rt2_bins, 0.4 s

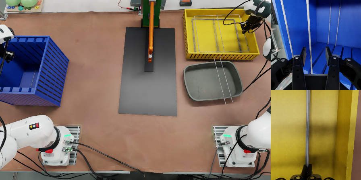R 714 -700 81, -1 -3 -100, -1 -100 3, 4. L 376 740 327, -1 41 -91, -6 -91 -41, 45. Camera -48 32 1041, 33 3 -94, 0 -100 -3

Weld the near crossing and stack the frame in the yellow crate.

0 128 128 112 128 128 128 255 128 128 128 127 128 127 124
